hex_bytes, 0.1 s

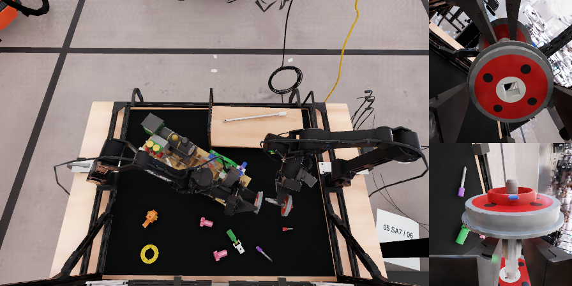R 206 839 174, -26 46 -85, -11 -89 -45, 16. L 123 849 176, 96 4 -29, -17 -73 -67, 68. Camera 1043, -1 91 41, 100 1 0

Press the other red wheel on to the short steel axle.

800800800800800800FFF80F7F67FF8008008004EC
